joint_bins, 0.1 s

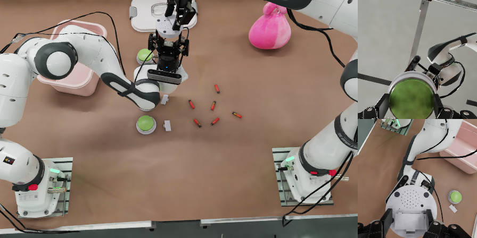R joints 35 0 12 -92 19 101 -65, 350 -28 486, -15 32 -94, 94 35 -3, 52. L joints -24 60 -34 -99 -128 41 -106, 345 -17 444, 1 -5 100, -22 -97 -4, 66. Camera -272 -23 1195, 39 -1 -92, -5 -100 -1

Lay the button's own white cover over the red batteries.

128 130 128 132 126 125 130 195 128 128 128 128 128 128 128 83
